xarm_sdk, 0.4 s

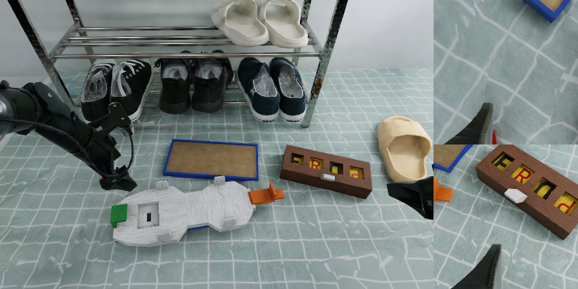R 251 -284 184, 66 27 -71, 37 -93 -1, 94. L 363 237 76, 20 -31 -93, -84 -54 0, 94. Camera 2 35 527, 69 0 -72, -1 -100 0
right.set_servo_cartesian([250.6, -283.9, 184.4, -179.3, -45.0, 21.2])
right.set_gripper_position(836)
left.set_servo_cartesian([362.7, 237.0, 76.2, 180.0, -21.7, -57.6])
left.set_gripper_position(838)

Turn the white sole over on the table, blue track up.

right.set_servo_cartesian([250.7, -283.9, 184.3, -179.2, -45.0, 21.2])
right.set_gripper_position(850)
left.set_servo_cartesian([334.6, 188.9, 89.8, 179.4, -25.1, -66.5])
left.set_gripper_position(843)
